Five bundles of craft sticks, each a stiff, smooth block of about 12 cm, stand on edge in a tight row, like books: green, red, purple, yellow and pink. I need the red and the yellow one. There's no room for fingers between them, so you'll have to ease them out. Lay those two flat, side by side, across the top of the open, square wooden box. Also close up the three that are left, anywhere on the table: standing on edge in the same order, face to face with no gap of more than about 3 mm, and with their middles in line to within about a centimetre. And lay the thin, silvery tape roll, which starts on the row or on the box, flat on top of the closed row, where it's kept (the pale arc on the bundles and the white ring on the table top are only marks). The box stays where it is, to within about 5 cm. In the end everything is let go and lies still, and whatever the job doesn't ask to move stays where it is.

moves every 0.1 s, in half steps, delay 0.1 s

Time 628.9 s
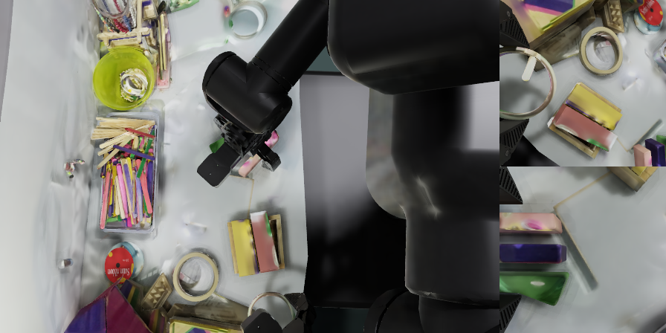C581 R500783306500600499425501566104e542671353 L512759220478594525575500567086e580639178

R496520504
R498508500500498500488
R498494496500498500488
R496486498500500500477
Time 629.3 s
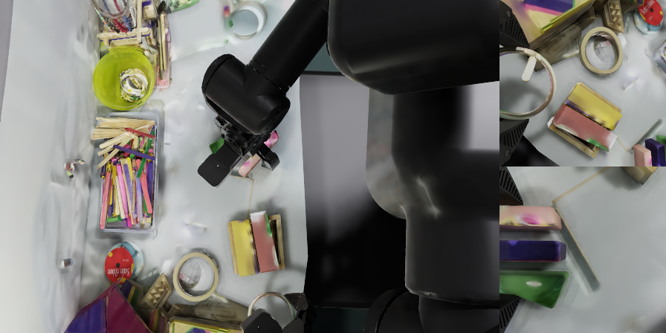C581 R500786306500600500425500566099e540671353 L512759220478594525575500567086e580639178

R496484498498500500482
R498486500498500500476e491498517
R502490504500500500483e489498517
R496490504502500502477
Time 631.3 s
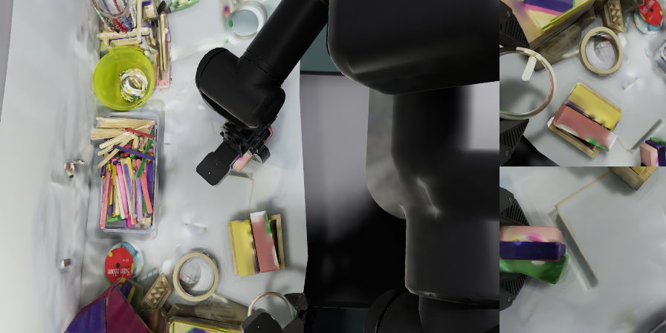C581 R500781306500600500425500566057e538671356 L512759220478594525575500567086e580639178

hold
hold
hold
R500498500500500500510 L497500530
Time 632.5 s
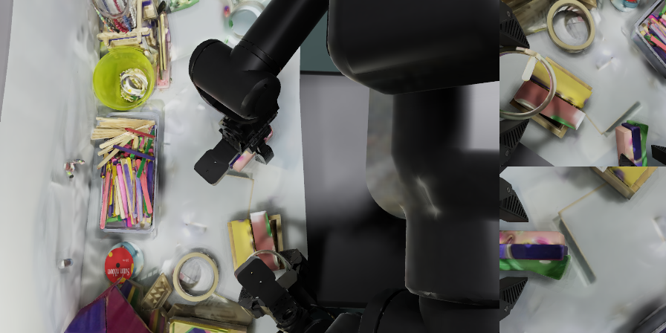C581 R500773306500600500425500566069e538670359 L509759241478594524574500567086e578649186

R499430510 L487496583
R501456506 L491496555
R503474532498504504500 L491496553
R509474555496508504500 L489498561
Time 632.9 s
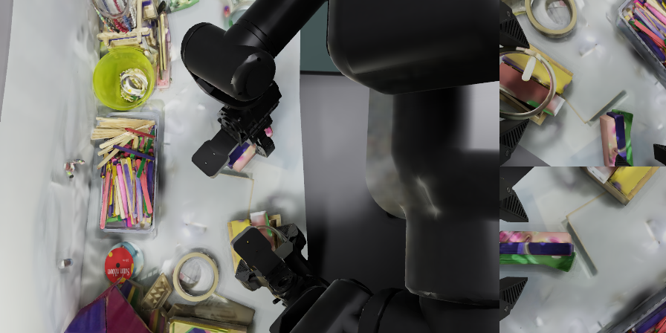C581 R500762308499600499425500566069e540670364 L508759252478594524574500567086e576655192

R512472567494510505500 L489496583
R510482543496506504500e517484557 L493496555
R512490545498506504500e512476563 L493498553
R511490559496508504500 L491502559
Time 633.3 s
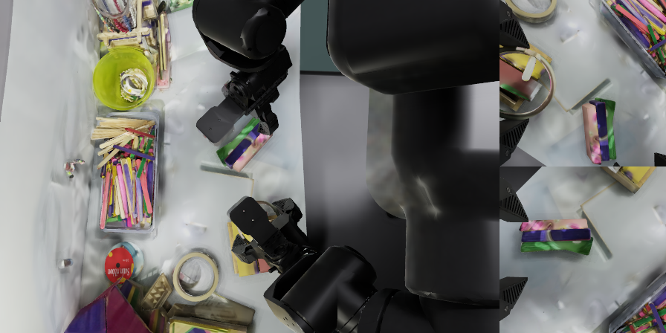C581 R502758318496600496429500570069e546667376 L506759264478594525574500567086e574661199

R511488577497510506500 L489498581
R510490549498506504500 L495498551
R514490547498506502500 L493502551
R513486553494508505500e516450571 L491508559
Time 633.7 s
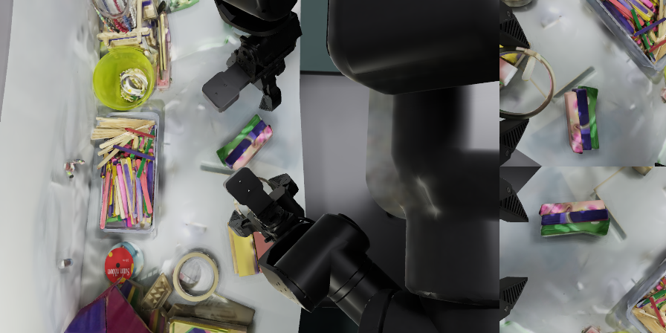C581 R503755329492600494433499574069e550660389 L505759276478594525574500567086e571666207

R515488577497508506500e519436583 L491506579
R513492553 L494504549
R516492547498506502500 L494508549
R513488555494510505500 L491514559
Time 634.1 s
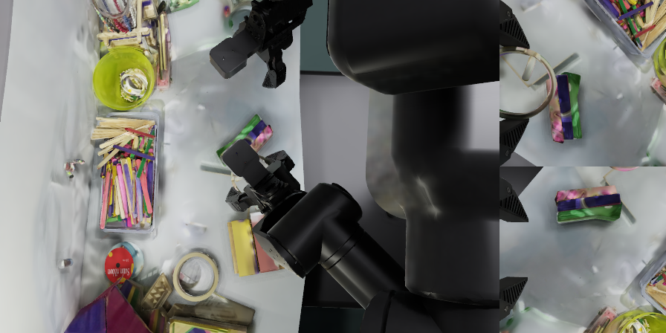C581 R505753340488599491437499578069e554650401 L503761287478594525574500567086e568670216

R517488577496508504500 L493514577
R514492549 L494510547e474512524
R514492549500506502500 L494512545e472510521
R513486555494510505500 L489518551
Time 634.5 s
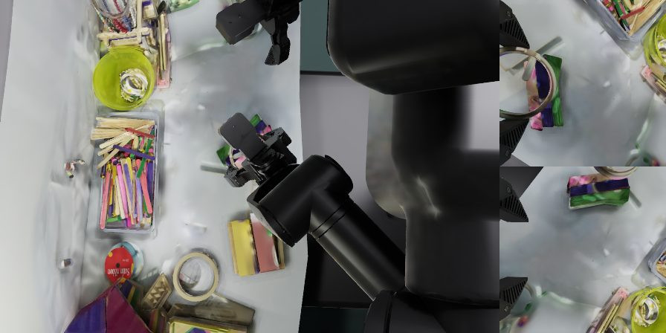C581 R507751351485598489442500581069e558639410 L502763299478594525574500567086e564672224

R517490555498506502500 L495510551
R514498527 L496522524
R508500501 L493538507
L496538504e471506495
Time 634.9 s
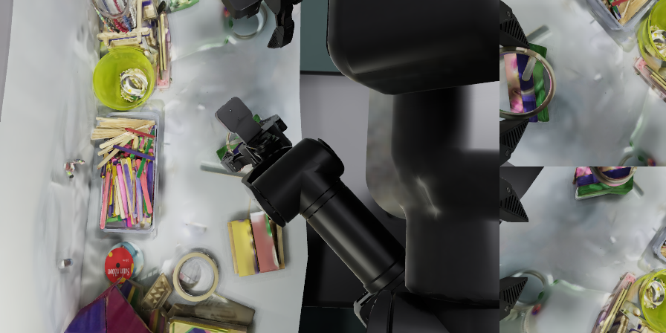C581 R509750359483598488445500583069e559631415 L501767306478594525575500566086e560674229

L494530503e469506491
L492520499
L498514500
L500508502
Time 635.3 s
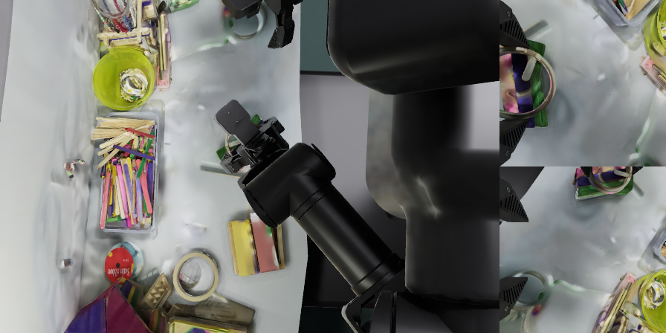C581 R509750359483598488445500583069e559631415 L500773306478594525574500567086e556675229

L500504502
L500500504502500500523e485502489
L500500504502500500523e487502489
L494500499498502502519
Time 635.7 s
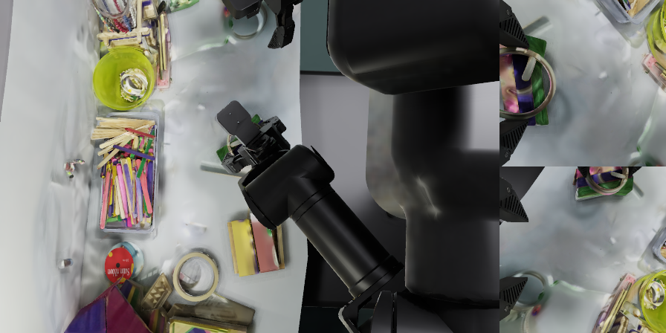C581 R509750359483598488445500583069e559631415 L500774306478594525574499567093e555675228

L498500502500500502509
hold
hold
hold
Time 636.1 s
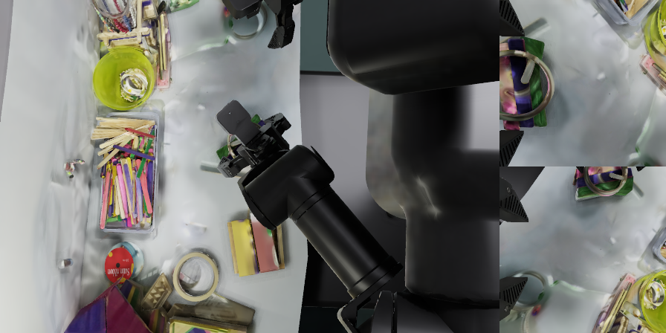C581 R509750359483598488445500583069e559631415 L500774307477594526574500567108e554675228

hold
L500484498
L500468498
L497446490
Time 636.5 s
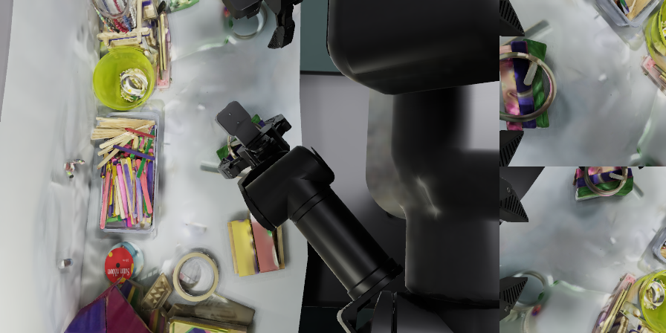C581 R509750359483598488445500583069e559631415 L500772306477594525574500567108e554675227

L494440480e499498466
L490452483e493498470
L486466479
L488472477
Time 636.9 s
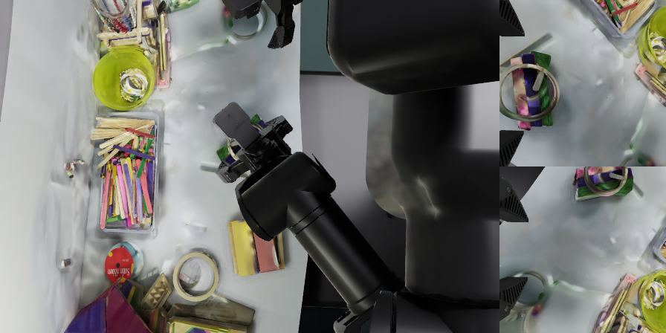C581 R509750359483598488445500583069e559631415 L500763302478594525575500567108e555674221

L490478473
L492482481
L495486484
L495488486e490498483
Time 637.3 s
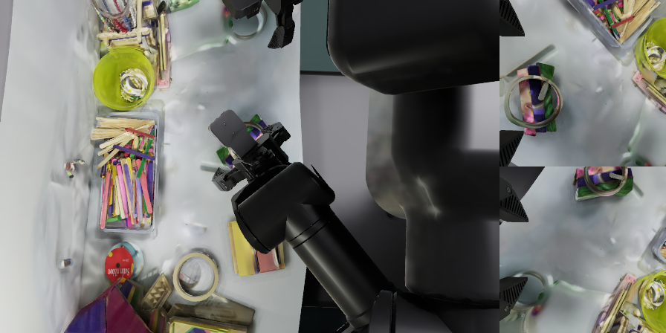C581 R509750359483598488445500583069e559631415 L498759298477594525575500567108e555673217

L495490488e488498483
L489490489
L493490493
L493492491
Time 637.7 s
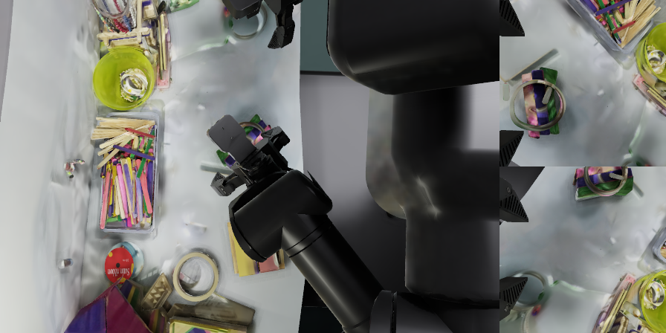C581 R509750359483598488445500583069e559631415 L498757296478594525575500567108e554673215

L495492490
L497494494
L498496498
hold
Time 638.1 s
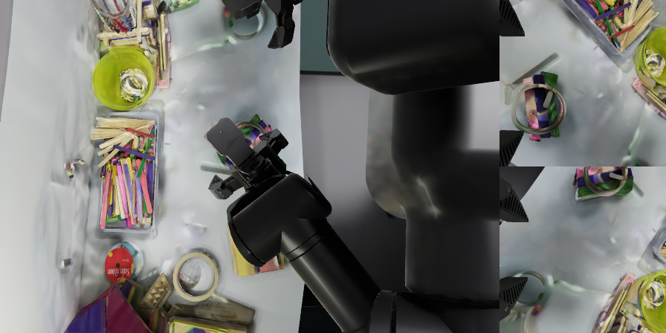C581 R509750359483598488445500583069e559631415 L497756294477594525574500567108e554673214

hold
hold
hold
hold
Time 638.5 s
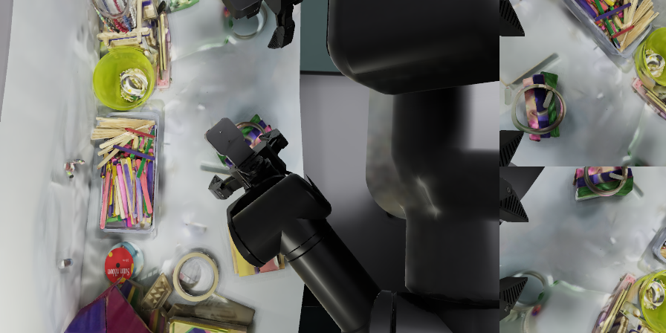C581 R509750359483598488445500583069e559631415 L497756294477594525574500567108e554673213

hold
hold
hold
hold
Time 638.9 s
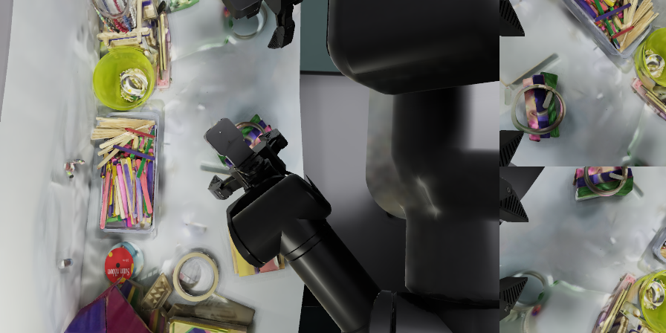C581 R509750359483598488445500583069e559631415 L497756294477594525574500567108e554673213

hold
hold
hold
hold
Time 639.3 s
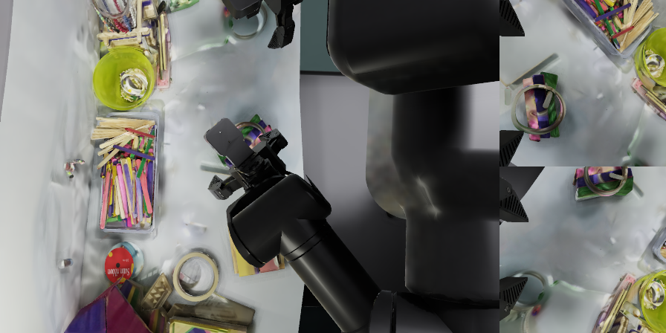C581 R509750359483598488445500583069e559631415 L497756294477594525574500567108e554673213

done
